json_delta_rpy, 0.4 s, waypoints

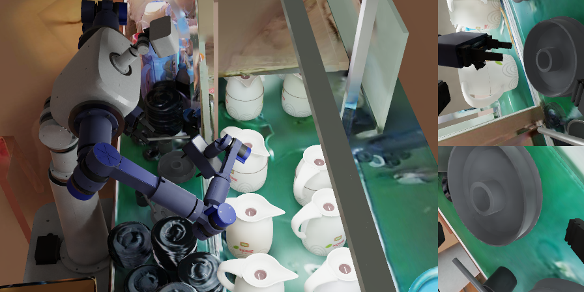R 280 -8 91, -41 40 -82, 58 -58 -57, 81. L 124 102 153, 72 -56 -40, -32 25 -92, 81. Camera 271 -1568 1774, 5 70 -71, 100 -7 0

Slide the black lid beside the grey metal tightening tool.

{"right": {"position": {"x": 1.9, "y": -0.6, "z": 63.5}, "rotation": {"roll": 0.2, "pitch": -0.2, "yaw": 0.1}, "grip": 1.00}, "left": {"position": {"x": -0.4, "y": -0.2, "z": 0.3}, "rotation": {"roll": -0.4, "pitch": 0.2, "yaw": 0.0}, "grip": 1.00}}
